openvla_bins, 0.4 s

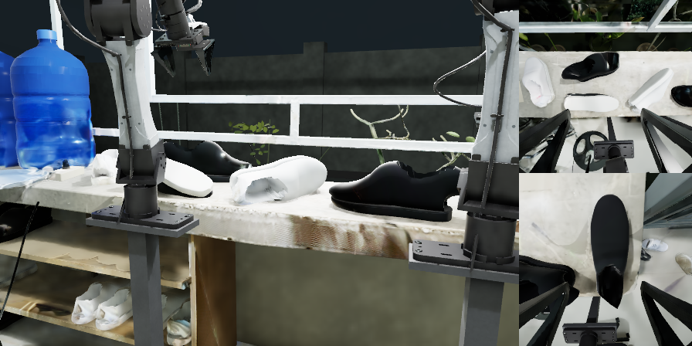R 505 -45 792, 5 93 36, 92 10 -38, 98. L -175 -259 991, 18 78 61, 93 6 -35, 98. Camera 241, 0 -98 -18

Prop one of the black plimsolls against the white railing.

129 132 129 127 129 128 255 128 128 128 128 128 128 255
